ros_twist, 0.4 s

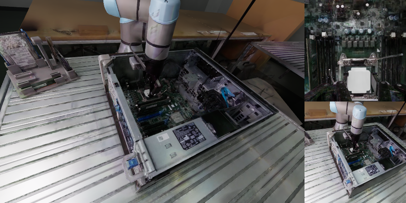R 332 -28 41, -1 0 -100, -100 0 1, 45. Camera 661 -230 409, -55 38 -74, 42 90 15

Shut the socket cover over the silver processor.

twist: {linear: {x: -0.001, y: 0.008, z: 0.085}, angular: {x: 0.00, y: 0.00, z: 0.00}}
gripper: {position: 0.045}
